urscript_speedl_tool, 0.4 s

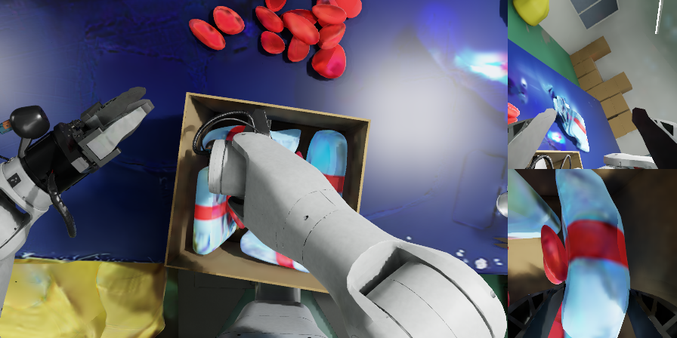R -51 905 28, 1 99 16, 13 -16 98, 54. L -186 601 79, 79 9 61, 36 -87 -34, 81. Camera 1098, -6 100 -2, 100 6 0

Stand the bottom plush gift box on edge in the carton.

speedl(in_tool([0.001, 0.001, -0.003, -0.01, -0.02, 0.00]), a=5) # right
rq_move(33) # right
speedl(in_tool([0.000, 0.000, 0.000, 0.00, 0.00, 0.00]), a=5) # left
rq_move(0) # left
